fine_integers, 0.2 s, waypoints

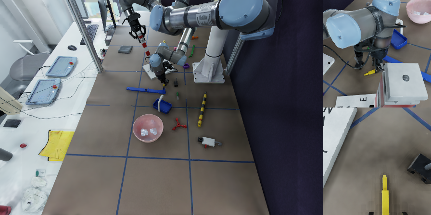R 388 169 33, -19 -22 -96, -74 68 0, 42. L 560 2 320, -41 47 -78, 86 50 -15, 34. Camera 360 1117 1016, 3 -58 -82, -100 -4 -2
38800,16859,3337,11546,-26258,1778,4239,56005,199,31999,-12953,-21274,-2644,3438

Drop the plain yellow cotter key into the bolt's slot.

38697,16472,2706,11513,-26243,1821,4276,56016,187,32026,-12952,-21272,-2646,3465
